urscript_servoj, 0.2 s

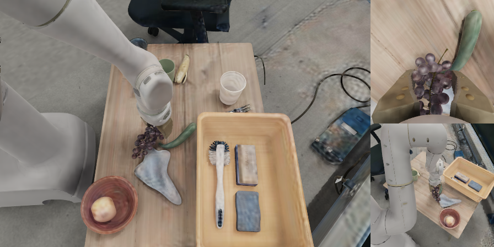R joints 38 30 -4 125 6 24 -20, 487 -57 64, 0 -1 -100, 79 -62 0, 76. Camera 549 -411 784, 3 45 -89, 100 -6 1
servoj([0.6665, 0.5261, -0.0647, 2.1755, 0.1060, 0.4248, -0.3489])
rq_move(126)

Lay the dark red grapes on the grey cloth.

servoj([0.6035, 0.5181, -0.0249, 2.1655, 0.0577, 0.4354, -0.4819])
rq_move(196)
